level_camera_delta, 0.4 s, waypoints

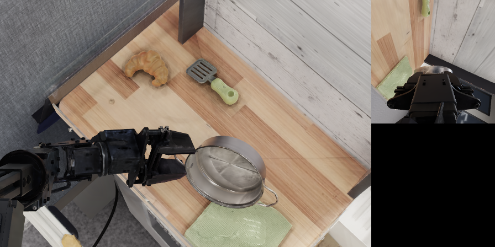R -8 651 208, 92 35 16, 26 -88 39, 34. Camera 756, 0 93 36, 100 0 0

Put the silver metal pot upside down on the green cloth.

R507497496527522497466
